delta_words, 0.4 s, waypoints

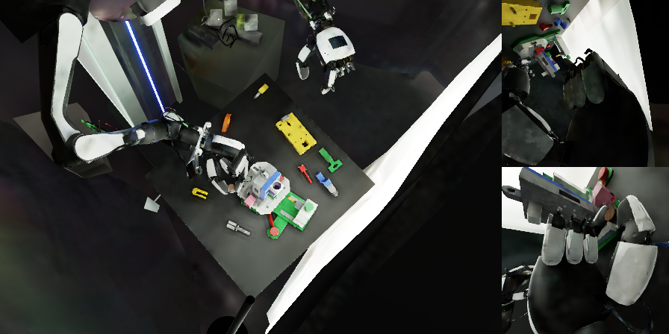R -51 1186 271, 17 69 -71, -99 11 -13, 13, tips 37 92 67, 39 52 73, 22 74 5, 36 74 -9, 47 74 -25. L 178 1098 551, -55 46 -69, 69 -21 -69, 54, tips 43 -113 77, 42 -32 80, 28 -73 16, 41 -70 3, 56 -67 -11. Camera 1244, 0 96 27, 100 0 0

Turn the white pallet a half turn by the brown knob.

R right 1 near 7 tipright 1 close 13t500500500i500500500 L right 0 tipaway 0 open 6t500501500i500500500
